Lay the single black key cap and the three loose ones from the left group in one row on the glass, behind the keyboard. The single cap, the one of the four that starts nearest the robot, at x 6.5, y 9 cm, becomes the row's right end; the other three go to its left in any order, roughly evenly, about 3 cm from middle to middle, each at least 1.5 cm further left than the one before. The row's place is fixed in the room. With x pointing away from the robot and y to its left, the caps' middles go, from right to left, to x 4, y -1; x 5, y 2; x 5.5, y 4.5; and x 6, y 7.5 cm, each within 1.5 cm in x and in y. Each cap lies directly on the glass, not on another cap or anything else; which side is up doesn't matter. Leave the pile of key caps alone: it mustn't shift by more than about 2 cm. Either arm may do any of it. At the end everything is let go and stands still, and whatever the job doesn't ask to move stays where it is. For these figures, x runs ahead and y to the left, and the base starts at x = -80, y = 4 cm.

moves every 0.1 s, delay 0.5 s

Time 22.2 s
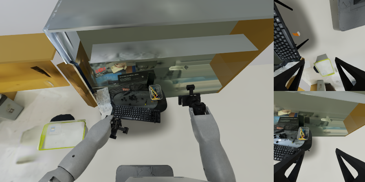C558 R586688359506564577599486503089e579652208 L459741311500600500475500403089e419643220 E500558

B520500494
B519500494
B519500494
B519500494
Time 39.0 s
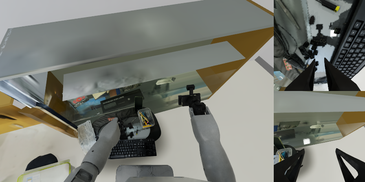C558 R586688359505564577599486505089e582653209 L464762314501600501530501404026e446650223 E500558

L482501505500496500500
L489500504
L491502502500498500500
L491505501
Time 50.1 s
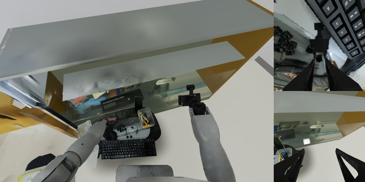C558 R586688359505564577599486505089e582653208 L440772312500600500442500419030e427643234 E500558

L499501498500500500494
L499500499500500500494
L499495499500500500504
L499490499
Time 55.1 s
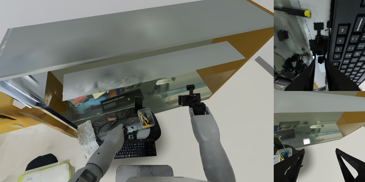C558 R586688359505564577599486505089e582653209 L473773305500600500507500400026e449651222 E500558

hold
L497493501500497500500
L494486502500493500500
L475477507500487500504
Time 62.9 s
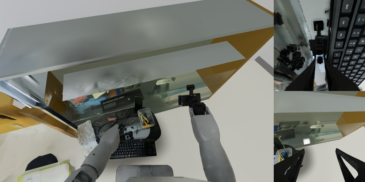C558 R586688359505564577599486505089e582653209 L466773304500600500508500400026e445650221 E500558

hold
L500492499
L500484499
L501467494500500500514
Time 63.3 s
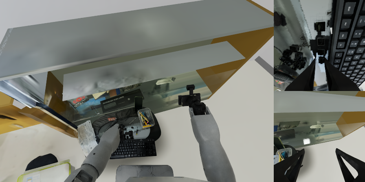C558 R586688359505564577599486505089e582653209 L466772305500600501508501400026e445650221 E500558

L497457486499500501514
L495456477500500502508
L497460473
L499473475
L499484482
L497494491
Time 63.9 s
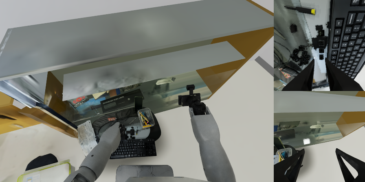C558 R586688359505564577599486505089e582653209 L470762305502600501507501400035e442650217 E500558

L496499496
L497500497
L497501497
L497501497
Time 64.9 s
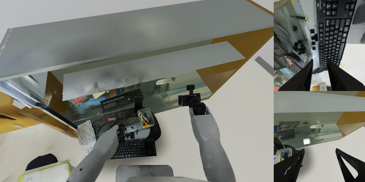C558 R586688359505564577599486505089e582653209 L470747296500600501507501400039e431648205 E500558

hold
hold
hold
hold
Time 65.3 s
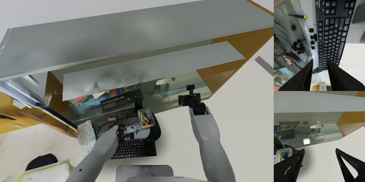C558 R586688359505564577599486505089e582653209 L470747296500600501507501400039e431648204 E500558

hold
hold
hold
hold
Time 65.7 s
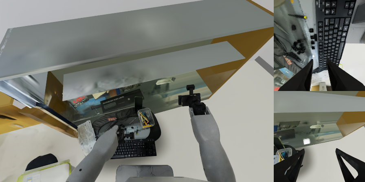C558 R586688359505564577599486505089e582653209 L470747296500600501507501400039e431648204 E500558

hold
hold
hold
hold
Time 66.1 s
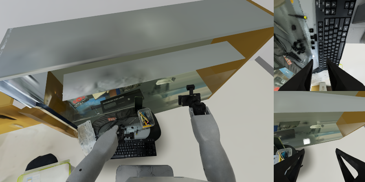C558 R586688359505564577599486505089e582653209 L470747296500600501507501400039e431648204 E500558

done
